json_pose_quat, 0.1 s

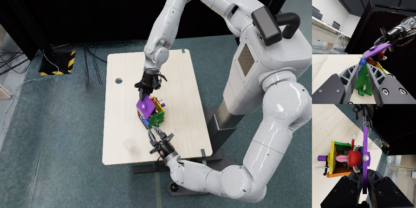R 454 -74 198, 31 46 -83, 77 40 50, 7. L 419 72 135, 47 -88 1, -77 -40 49, 19. Camera 428 470 1071, -4 -50 -86, -100 9 0
{"right": {"position": [0.454, -0.074, 0.198], "rotation": [0.024, 0.466, 0.836, 0.288], "gripper": 0.007}, "left": {"position": [0.419, 0.072, 0.135], "rotation": [0.509, 0.675, -0.198, 0.496], "gripper": 0.019}}

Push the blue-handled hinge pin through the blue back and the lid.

{"right": {"position": [0.453, -0.074, 0.197], "gripper": 0.022}, "left": {"rotation": [0.509, 0.676, -0.198, 0.495]}}
